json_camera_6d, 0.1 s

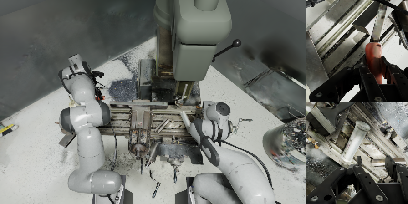R 285 131 1090, -9 30 95, -75 61 -26, 43. L -391 -30 1259, 32 76 57, 66 26 -71, 26. Camera 1263, 1 -51 -86
{"right": {"position": [0.285, 0.131, 1.090], "rotation": [0.657, 0.736, -0.165, -0.748, 0.609, -0.262], "gripper": 0.043}, "left": {"position": [-0.391, -0.030, 1.259], "rotation": [0.682, -0.602, 0.414, 0.656, 0.255, -0.710], "gripper": 0.026}}

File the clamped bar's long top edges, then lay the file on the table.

{"right": {"position": [0.285, 0.131, 1.090], "rotation": [0.657, 0.736, -0.165, -0.748, 0.609, -0.262], "gripper": 0.044}, "left": {"position": [-0.402, -0.030, 1.261], "rotation": [0.664, -0.603, 0.442, 0.668, 0.213, -0.713], "gripper": 0.000}}
